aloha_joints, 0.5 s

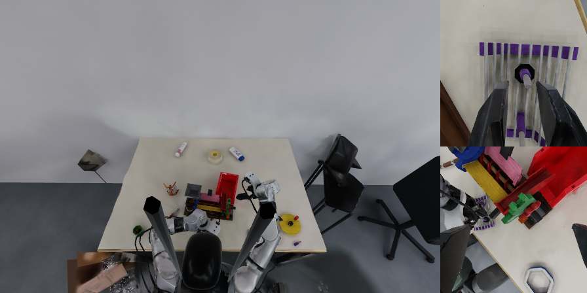R joints -123 -56 87 52 49 63 91, 348 -142 263, 17 60 -78, 68 -64 -35, 82. L joints -79 43 -72 -13 -10 46 -66, 231 19 35, -12 -24 -96, -90 43 0, 25. Camera -49 -47 1061, 65 3 -76, 6 -100 1
[-1.374, 0.751, -1.259, -0.236, -0.168, 0.810, -1.152, 0.30, -2.141, -0.984, 1.522, 0.907, 0.861, 1.102, 1.592, 1.00]

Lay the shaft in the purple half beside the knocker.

[-1.530, 0.920, -1.134, -0.461, -0.310, 1.212, -1.270, 0.42, -2.141, -0.984, 1.522, 0.907, 0.861, 1.102, 1.592, 1.00]
